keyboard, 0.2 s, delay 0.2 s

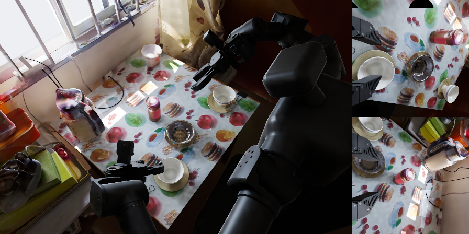R 75 753 685, -64 77 -7, 17 23 96, 69. L -95 861 368, 32 79 53, 95 -23 -23, 69. Camera 996, 0 82 57, 100 0 0

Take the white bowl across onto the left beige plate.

L> a2 r4 s2
